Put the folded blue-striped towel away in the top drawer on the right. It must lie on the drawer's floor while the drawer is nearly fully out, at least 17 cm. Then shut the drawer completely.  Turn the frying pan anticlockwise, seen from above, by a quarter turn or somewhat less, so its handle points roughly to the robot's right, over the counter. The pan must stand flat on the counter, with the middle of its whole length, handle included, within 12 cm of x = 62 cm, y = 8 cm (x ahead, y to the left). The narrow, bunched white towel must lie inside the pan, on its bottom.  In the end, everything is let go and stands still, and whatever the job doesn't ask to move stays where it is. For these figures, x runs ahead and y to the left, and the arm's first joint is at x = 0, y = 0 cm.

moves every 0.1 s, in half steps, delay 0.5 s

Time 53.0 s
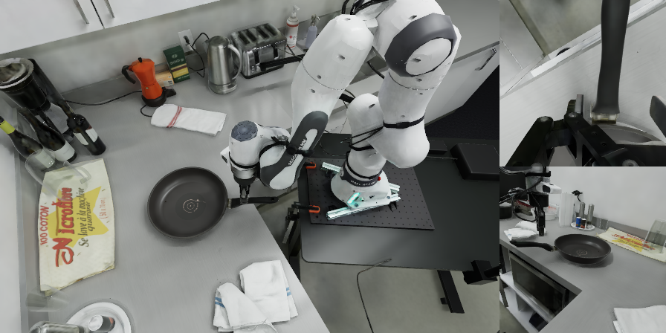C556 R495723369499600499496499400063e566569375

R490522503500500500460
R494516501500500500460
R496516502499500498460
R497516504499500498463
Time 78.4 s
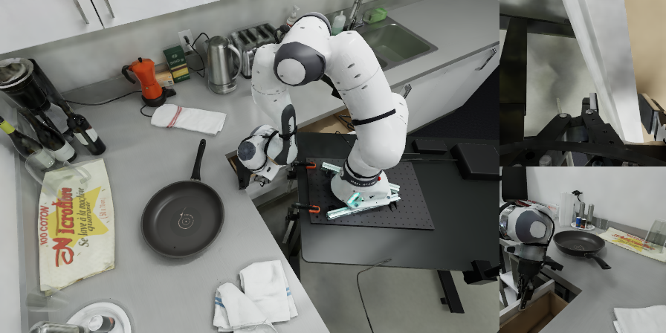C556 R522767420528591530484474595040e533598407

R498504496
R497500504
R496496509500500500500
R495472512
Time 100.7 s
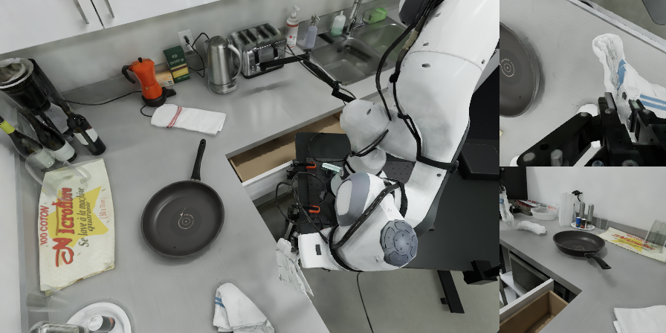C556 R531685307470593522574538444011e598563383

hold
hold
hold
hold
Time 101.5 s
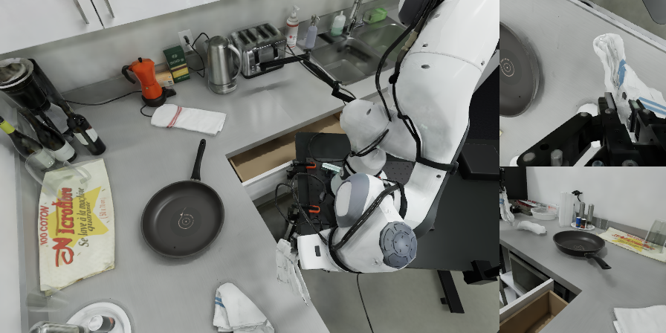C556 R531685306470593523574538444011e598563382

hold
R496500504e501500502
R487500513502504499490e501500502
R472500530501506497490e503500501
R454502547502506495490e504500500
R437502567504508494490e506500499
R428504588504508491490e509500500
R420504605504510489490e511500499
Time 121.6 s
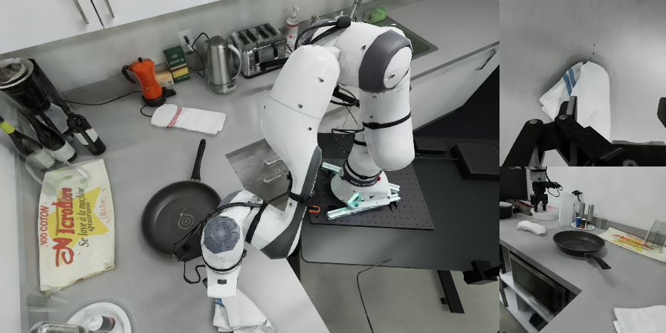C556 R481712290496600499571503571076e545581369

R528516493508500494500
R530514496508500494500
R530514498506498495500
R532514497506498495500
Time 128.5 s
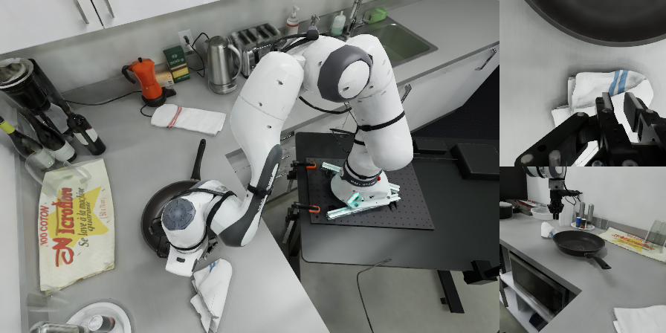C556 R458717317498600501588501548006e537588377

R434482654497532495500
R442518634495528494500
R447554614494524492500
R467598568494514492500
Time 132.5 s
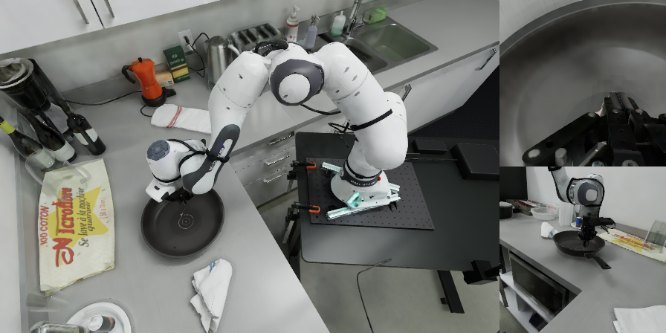C556 R433741370500600501599500513003e526604394

R564424377499502498522
R572462354499504498513
R575488342499506498508
R574500340499508498500
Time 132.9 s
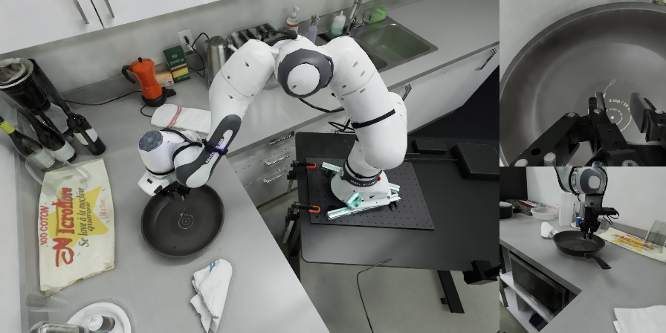C556 R431724369499600501599500512037e530598393

R569500343500508500508
R563498343501510502500
R559496345499508503507
R557496346499508503500
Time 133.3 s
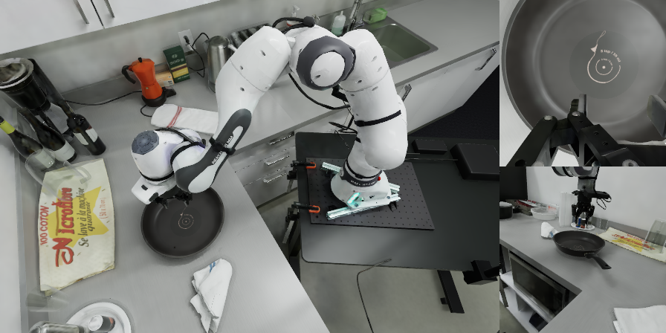C556 R439713348500600500599500511059e535590387

R555496347501508502507
R551496347501508502500
R546496345501508502507
R541498341501508502500
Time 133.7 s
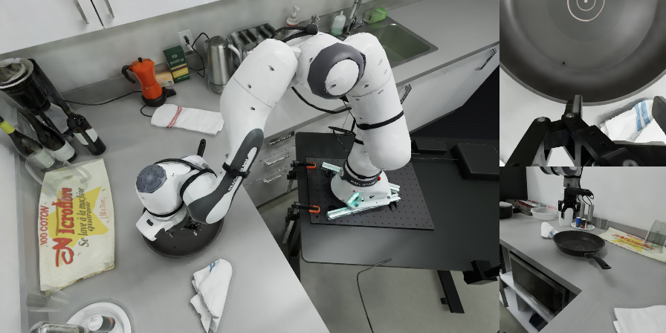C556 R449713323501600500600499508067e536589378

R536504343501508502507
R532510345501506502500
R522516366501506502506
R513518384
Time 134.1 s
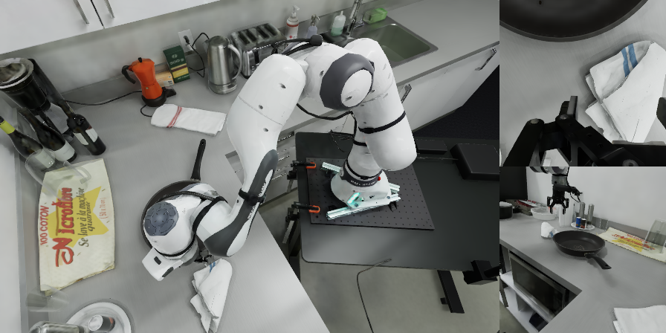C556 R459711299501600500600499504075e537589368

R501520417
R491520442
R484520468
R480518483
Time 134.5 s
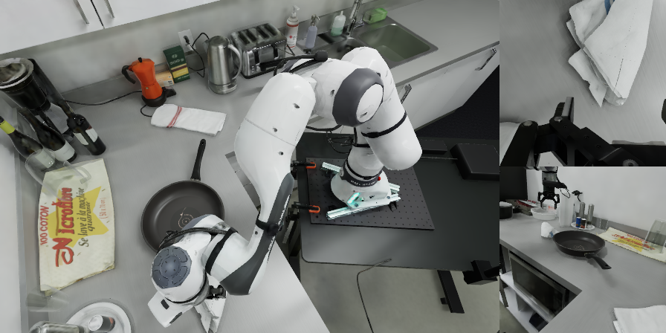C556 R468709276500600500600500501082e538591359

R481518489
R483516493
R486516494
R487516493
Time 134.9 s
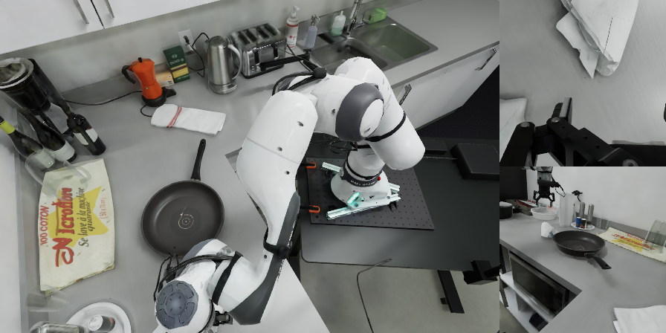C556 R470709266501600500600499500085e537595353

R489516492
R492512493
R496506496
hold
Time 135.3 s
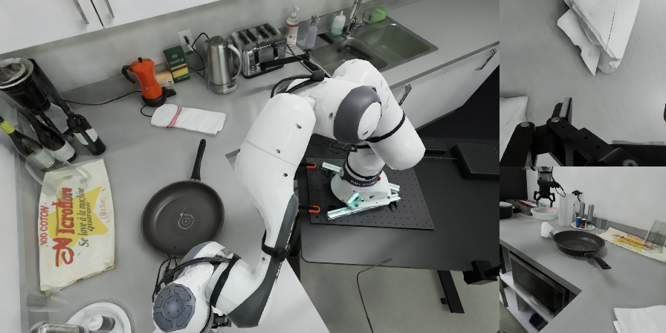C556 R470709266501600500600499500085e536596353

hold
R501496502
R501496502
R504498503
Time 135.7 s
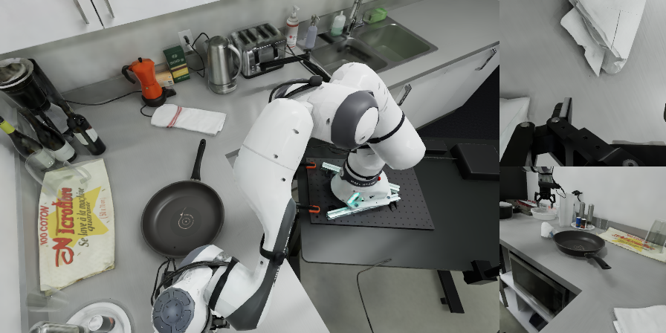C556 R468712265500600501600500500085e536598352

R504498503
R504498503
R504498503
R504498503
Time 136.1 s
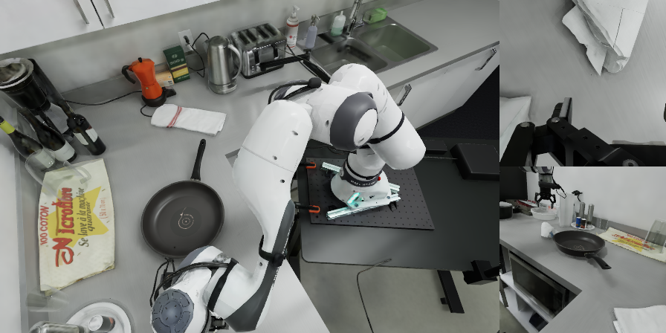C556 R468712265500600500600500500085e535598351

R504498503
R504498503
R504498503
R504498503
R504498503
R504498503
R504498503
R504514516500504500500
R504530531500508500500
R504552549500512500500
R501566560498516501500
R498572564496516502500
R500572563496516502500
R499556547495512503500
R501542533495510503500
R498524514495506503500
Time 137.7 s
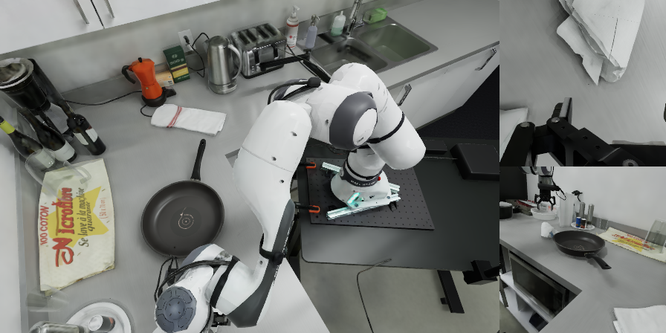C556 R469717270501600502600499495085e535598352

R497510504
R496504496
R494502496
R494502496
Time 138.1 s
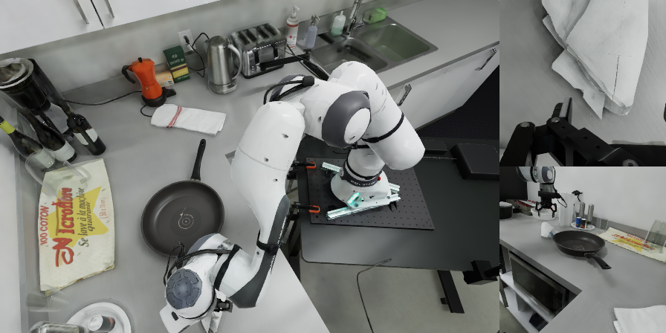C556 R470726279501600502599499488085e534598355

R494502496
R496502497
hold
hold
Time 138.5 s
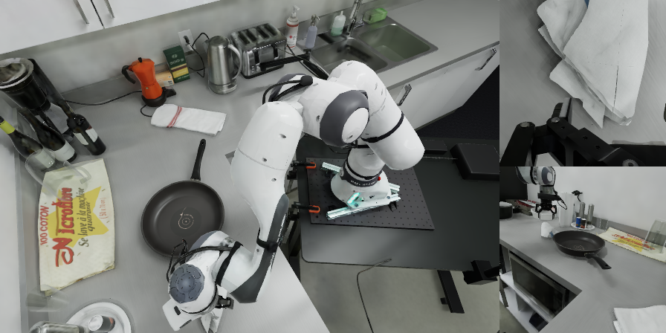C556 R470728280501600502599499487085e533598355

hold
hold
hold
hold
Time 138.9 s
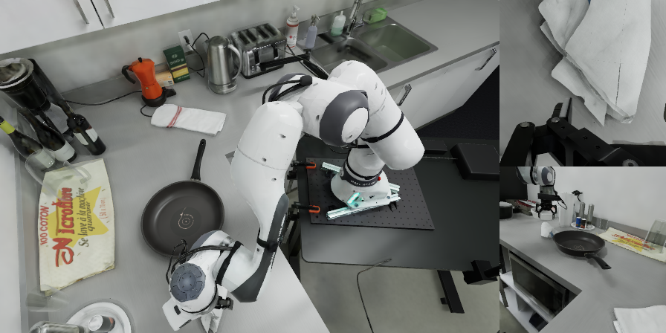C556 R469728279500600500599500486085e533598356

R502504499
R504510500
R506516499
R507520501
R506522499
R504524500
R500526500
R497530499
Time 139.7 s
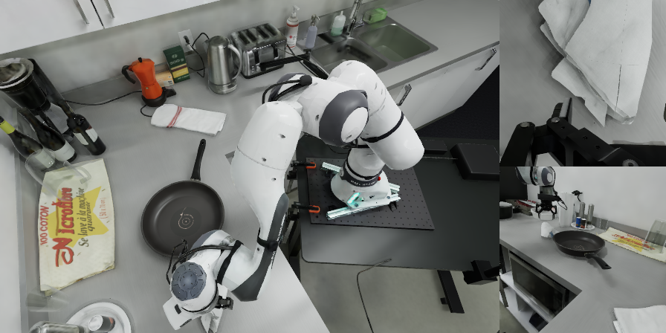C556 R470728280500600500599500486085e533598356

R496532496
R495534494
R495534494
R494534492
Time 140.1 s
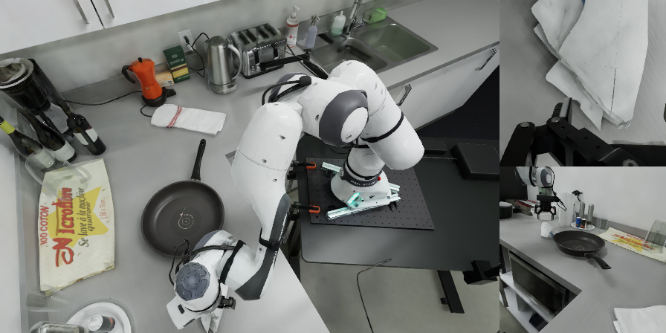C556 R471730280500600500599500487085e533598356

R494534492
R493534490
R493534490
R490532489
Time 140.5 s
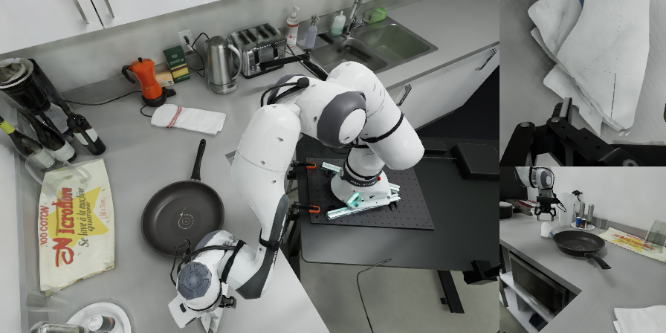C556 R472733281500600500599500487085e532599356

R490534489
R489534487
R489534487
R489532487
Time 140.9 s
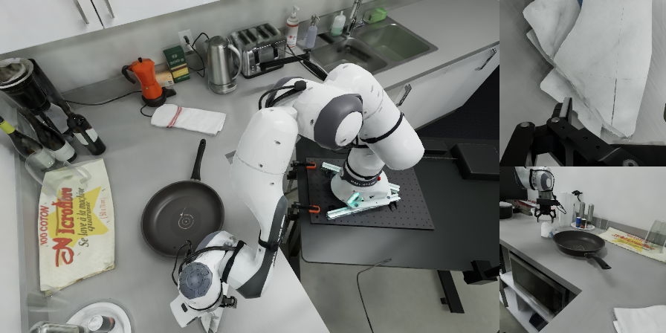C556 R472735281500600500599500486085e532601355

R487532487
R487532487
R484532486
R484534486
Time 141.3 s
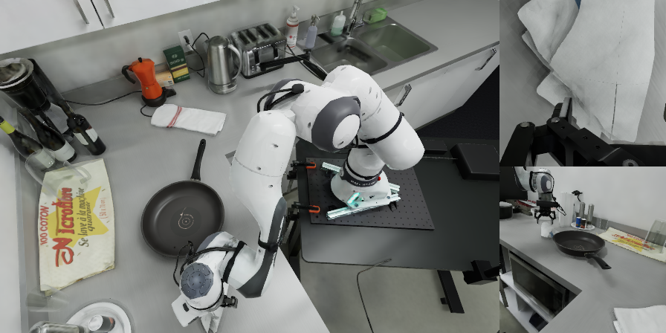C556 R472738281501600500599499487085e531602355

R484536486
R484536486
R486534485
R486528485
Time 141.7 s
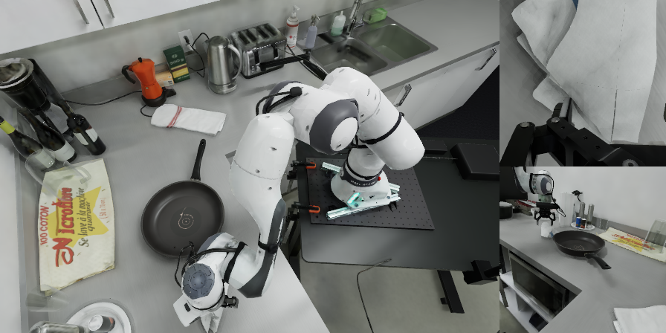C556 R473740282501600500599499487085e530603355

R484522486
R484518486
R484518486
R487516488
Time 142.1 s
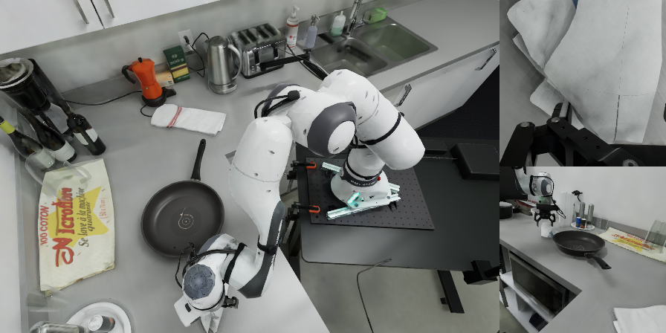C556 R473743282501600500599499487085e530605354

R491514491
R496508496
hold
R499496503
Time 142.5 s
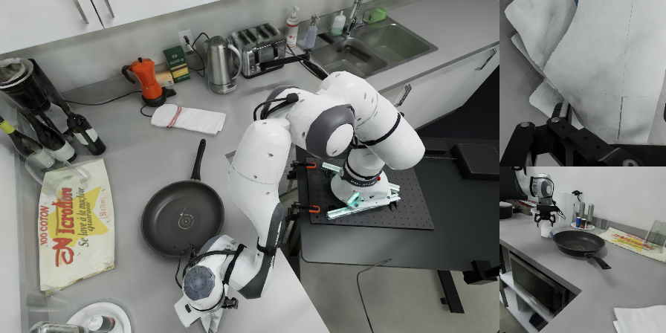C556 R472744281500600500599500486085e529606353

R500494504
R503494505
R505496506
R505496506
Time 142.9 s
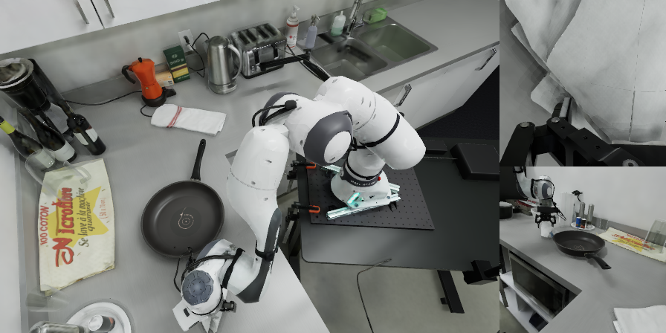C556 R471746279500600499599500486085e528609352

R504496504
R504496504
R504496503
R504494503
R504494503
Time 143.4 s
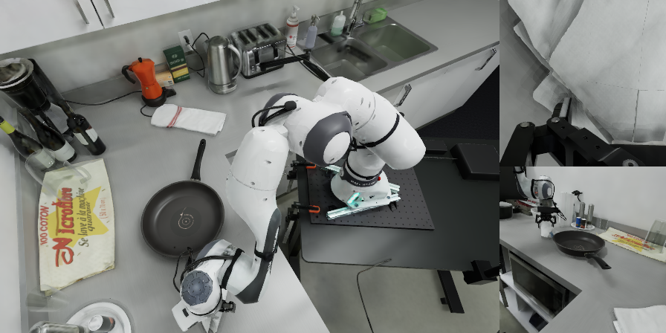C556 R470746279500600500599500486085e528609352

R504494503
R504496503
R504496503
R505498502
R505500502
R503500501
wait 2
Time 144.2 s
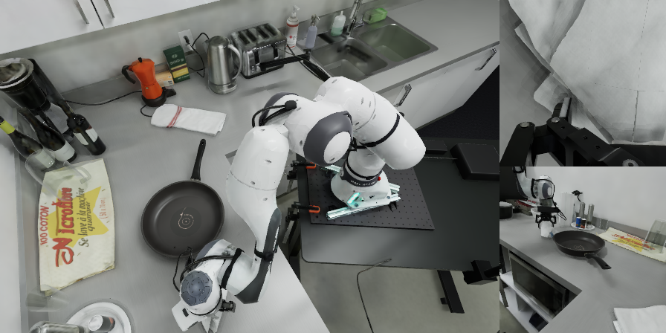C556 R470746280500600500599500486085e528608352

hold
R500504500
R500508500
R500512500
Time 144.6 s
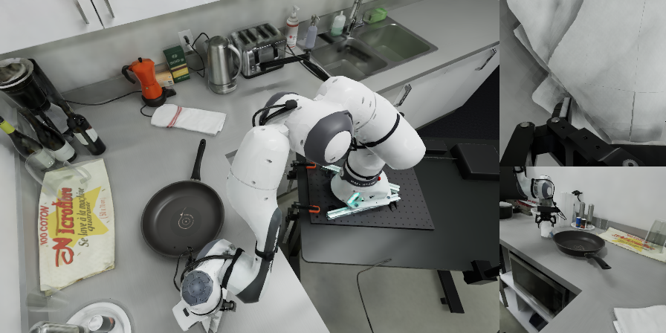C556 R471746280500600500599500487085e529608352

R499514498
R497514499
R496516497
R495514498
R494514496
R494514496
R494514496
R494514496
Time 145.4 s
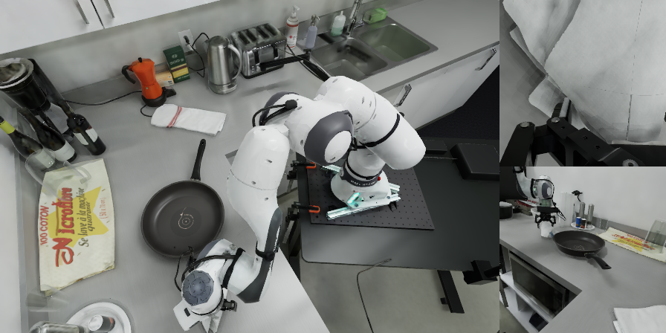C556 R472747280501600501599500487085e528608352

R494514496
R493512495
R492508493
R492504493
R492502493
R493500495
R496500496
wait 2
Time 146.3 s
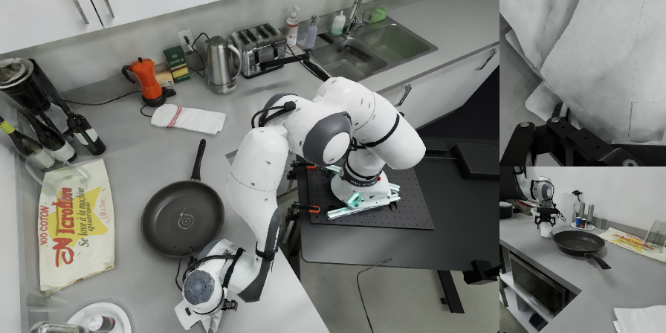C556 R472748280500600500599500487085e528609352

hold
R502500499500498500460
R502498499500498500460
R502498499500498500460
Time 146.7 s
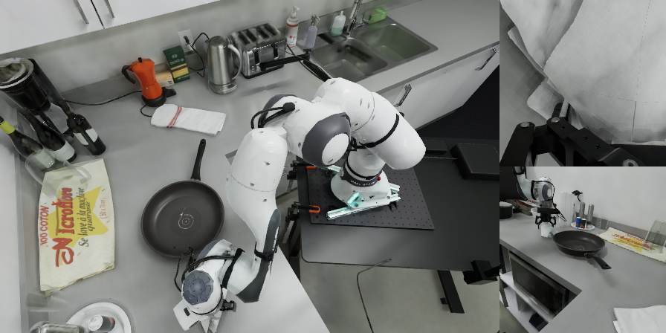C556 R471748280500600500599500486085e528610352

R502498499500498500460
R507502501501498497460
R513506504501498497460
R513506504501498497460
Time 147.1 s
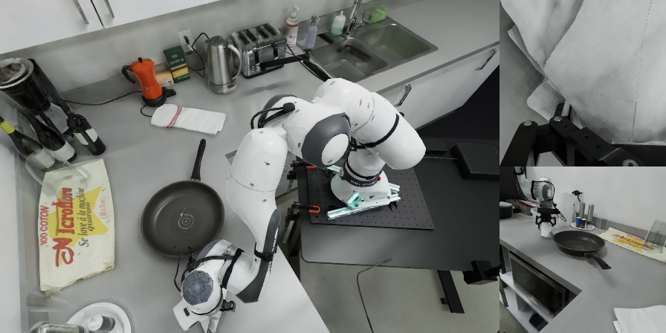C556 R471748280500600500599500486072e528610352

R513506507501500497460
R511506508501500497460
R509506509
R509506509
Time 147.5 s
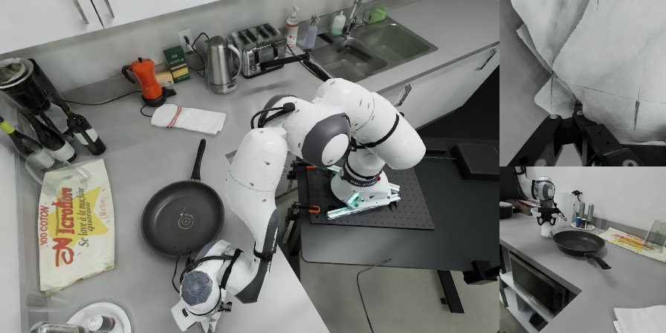C556 R469747279499600499599501487052e528610351

R509506509
R509506509
R509506509
R509506509
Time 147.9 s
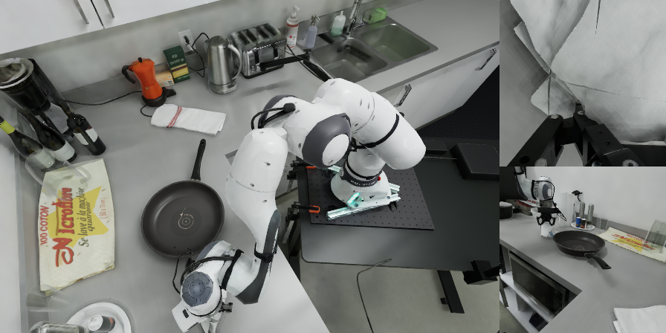C556 R470747279499600499599501487051e528610351

R509506509
R509506509
R509506509
R509506509
R509506509
R509506509
R509494509
R509484509
R509466509
R507448510
R508442512
R510442515503500496460
R511452517502500495460
R511462517500500496460
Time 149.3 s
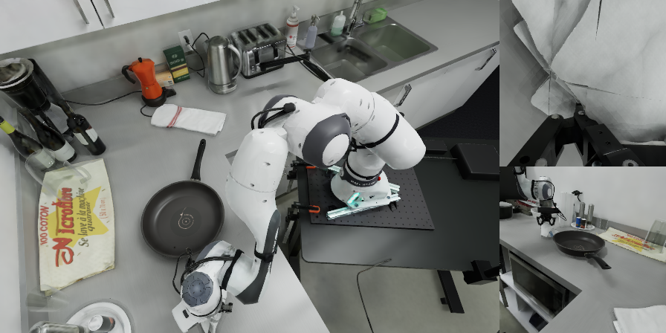C556 R470747278499600499599501487050e528609351

R513470516500500496460
R513474516
R513476516
R512474514
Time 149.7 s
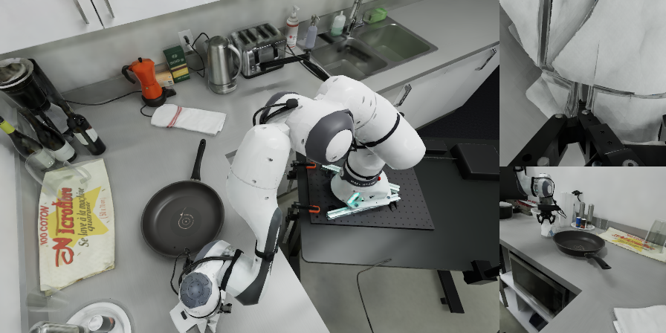C556 R469742278498600500599502487045e529607352

R509476513
R508482512
R505490506
R504498503
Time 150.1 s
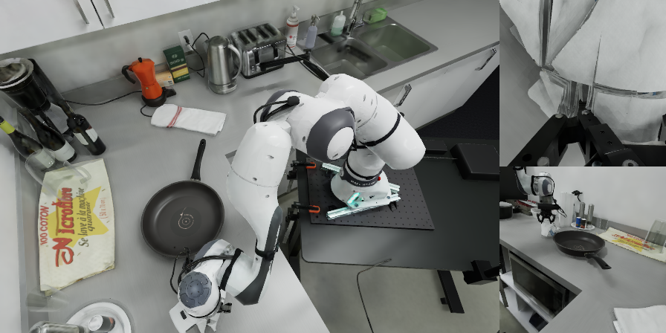C556 R470742278499600500599501487045e529606353

hold
R498504496
R496504497
R496504496
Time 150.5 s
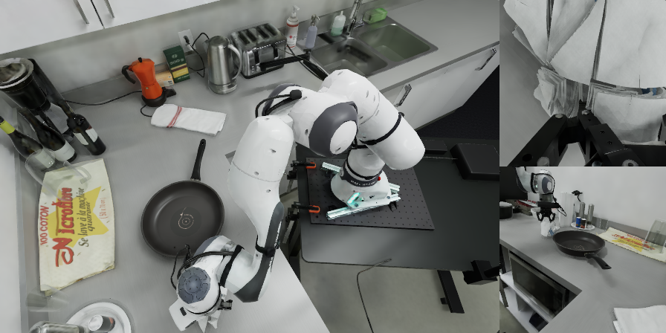C556 R471738280500600500599500487045e530604354

R496504496
R496504496
R496504496
R496504496
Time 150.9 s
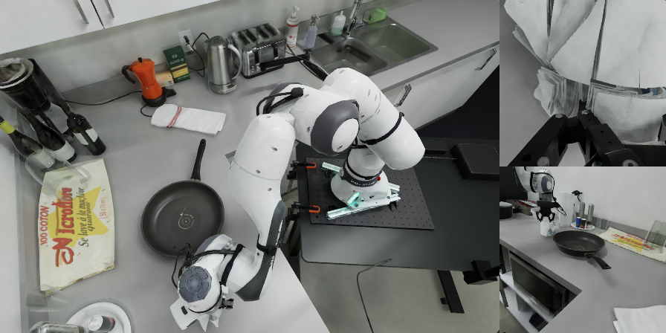C556 R471738280500600500599500488045e531603354

R496504496
R496504496
R496504496
R496504496
R496504496
R496504497
R498502496
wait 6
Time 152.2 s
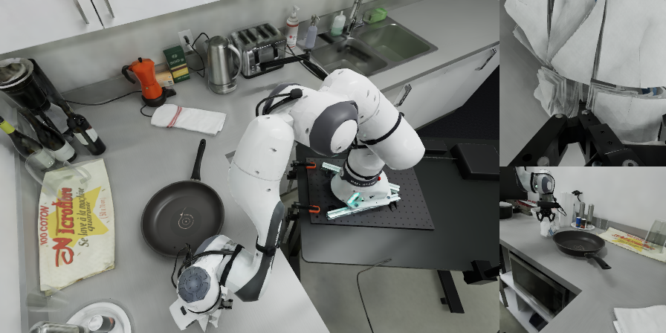C556 R471739280501600500599499487045e530604354

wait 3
R498492505
R496484509
R495466516
R492450524
R492434533
R495424538
R499422543
R506424544
R512428546
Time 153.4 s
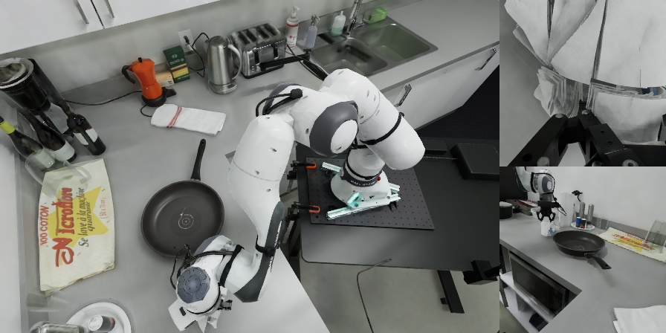C556 R469737279500600499599500488045e531603355

R514430547
R516444541
R517456538
R520472530
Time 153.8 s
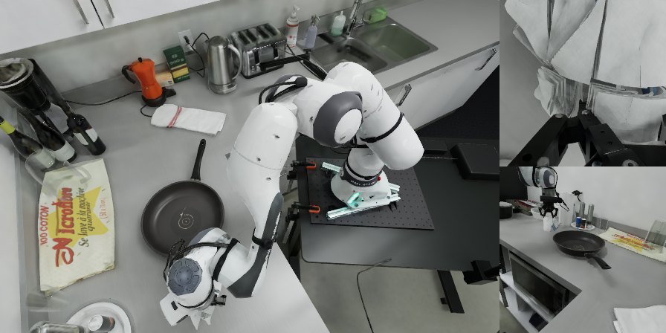C556 R466728282499600499599501487045e532599357

R520482526
R521488523
R520490521
R520490521
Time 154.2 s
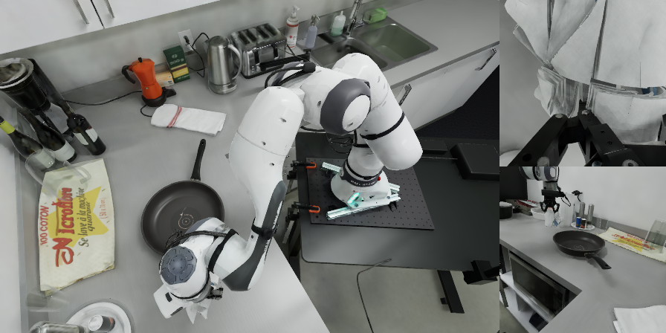C556 R465720285499600499599501487045e535594360

R517488521
R514488520
R509490513
R506494508
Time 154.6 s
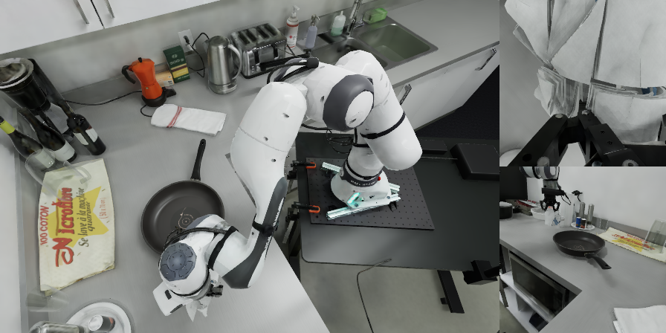C556 R465719286499600499599500488045e536593361

R503498501
hold
R498504496
R496504497
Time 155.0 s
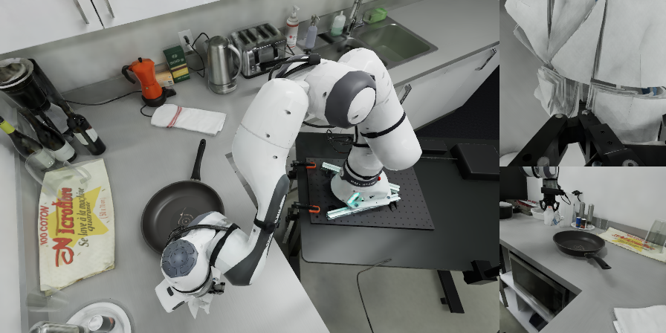C556 R467718288500600500599500487045e537591362

R496504497
R496504497
R496504497
R496504497
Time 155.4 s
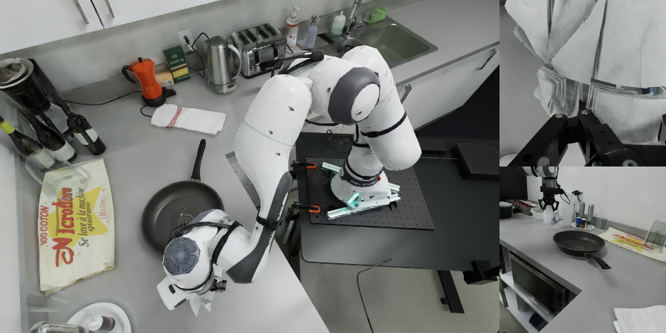C556 R468717289501600500599499488045e537590362

R496504497
R496504497
R496504497
R496504497
R496504497
R496502497
R496502496
R496500496
R496500496
R496500497
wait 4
R495500507
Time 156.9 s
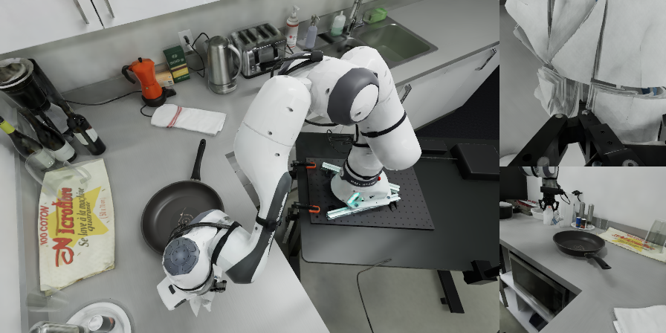C556 R467718289501600500599499487045e537591362

R488500517
R473500545
R462502571
R447502596
R443502609
R443500614
R445500613
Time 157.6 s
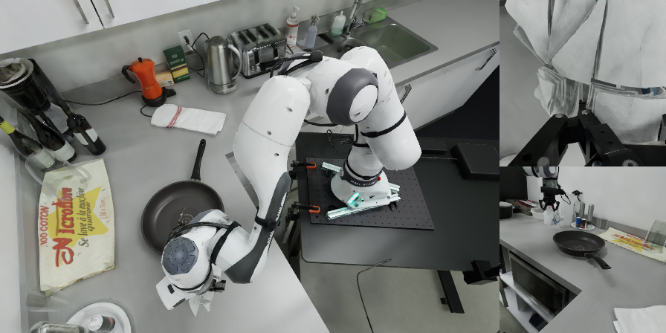C556 R466718290500600500599500487045e536591364

R446500612
R447500609
R446500607
R443500605
